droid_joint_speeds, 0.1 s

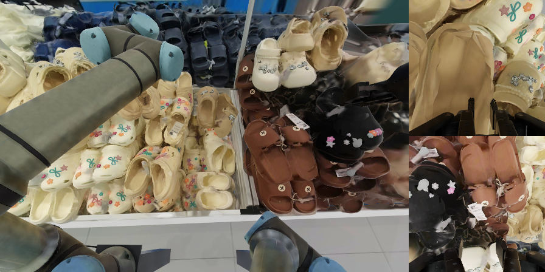R joints 46 -124 106 -94 -72 -39, 384 -371 1373, 47 -1 -88, 1 100 0, 48. L joints 65 -78 87 -81 -57 -80, 568 343 1207, -2 61 -79, -76 51 41, 22. Camera 86 -4 1688, 53 0 -85, 1 -100 0

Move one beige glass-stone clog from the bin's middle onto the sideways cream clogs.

[0.00, 0.00, 0.00, 0.00, 0.00, 0.00, 0.45, -0.02, -0.01, -0.05, 0.07, 0.00, -0.02, 1.00]
